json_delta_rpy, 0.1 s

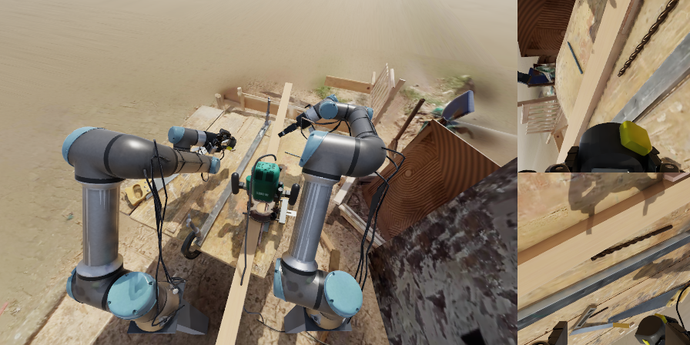R 760 -183 177, -7 78 -62, -78 34 52, 87. L 724 87 150, 46 -69 -56, -20 53 -82, 61. Camera -127 -39 923, 64 -2 -77, -1 -100 2

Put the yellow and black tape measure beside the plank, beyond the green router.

{"right": {"position": {"x": -0.1, "y": 3.4, "z": 2.2}, "rotation": {"roll": 0.6, "pitch": 0.6, "yaw": 0.0}, "grip": 1.00}, "left": {"position": {"x": 1.0, "y": -5.3, "z": 2.3}, "rotation": {"roll": -1.7, "pitch": 1.0, "yaw": 0.3}, "grip": 0.24}}
